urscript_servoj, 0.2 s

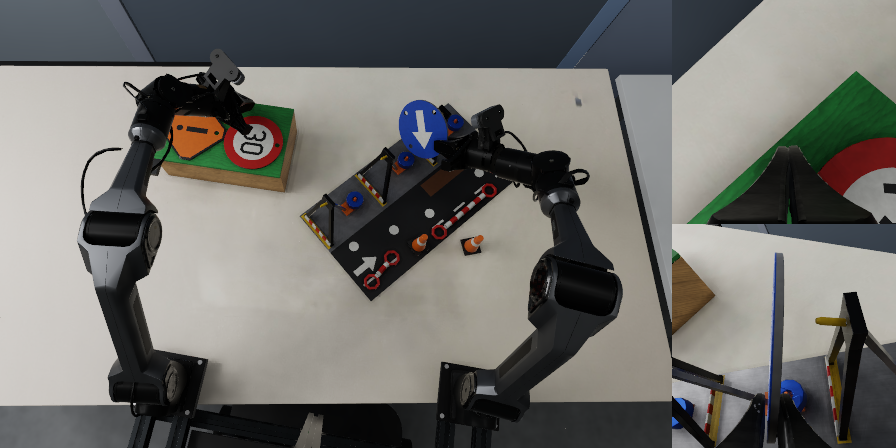R joints -8 116 -78 65 52 -79, 489 -227 135, 47 70 -54, 59 -70 -40, 5. L joints 5 134 -113 -39 53 65, 569 182 131, 44 -51 -74, -75 -66 1, 0. Camera 43 -14 970, 30 0 -95, 4 -100 1
servoj([-0.1477, 2.0328, -1.3669, 1.1327, 0.9052, -1.3749]) # right
rq_move(243) # right
servoj([0.0909, 2.3306, -1.9806, -0.6770, 0.9278, 1.1374]) # left
rq_move(255) # left

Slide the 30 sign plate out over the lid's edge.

servoj([-0.1624, 2.0664, -1.3734, 1.1528, 0.9379, -1.3928]) # right
rq_move(255) # right
